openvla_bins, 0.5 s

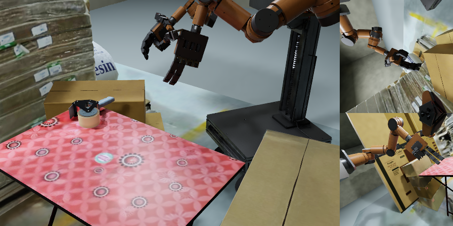R -26 -402 2122, 43 39 -81, 28 -92 -29, 150, tips -94 -45 167, -185 -207 115, -160 -231 112, -37 -90 43, -19 -109 35. L 7 -287 1854, -45 -20 87, 30 89 36, 151, tips -95 46 167, -184 208 114, -160 232 111, -37 91 42, -18 109 35. Base. Camera 946, 0 -87 -49

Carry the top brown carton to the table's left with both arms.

128 128 128 128 128 128 255 128 128 128 128 128 128 128 128 128 128 128 128 128 128 128 128 128 128 128 128 128 255 128 128 128 128 128 128 128 128 128 128 128 128 128 128 128 148 124 122
